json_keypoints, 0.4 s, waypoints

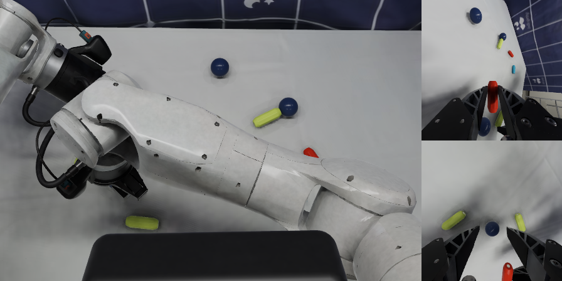R 362 158 57, 12 12 -99, 66 73 17, 52. L 452 121 71, -22 -78 -59, -45 -45 77, 18. Camera -1 4 867, 47 0 -88, 1 -100 1
{"right": {"points": [348.0, 143.5, 174.9, 338.7, 132.1, 50.6, 386.0, 184.3, 62.8]}, "left": {"points": [478.2, 214.6, 141.2, 443.2, 112.7, 85.1, 460.3, 129.8, 56.1]}}

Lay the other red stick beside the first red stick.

{"right": {"points": [331.4, 127.4, 190.2, 331.8, 99.5, 68.1, 360.9, 164.7, 74.3]}, "left": {"points": [478.3, 214.5, 141.1, 447.4, 116.6, 78.3, 456.5, 125.6, 62.9]}}
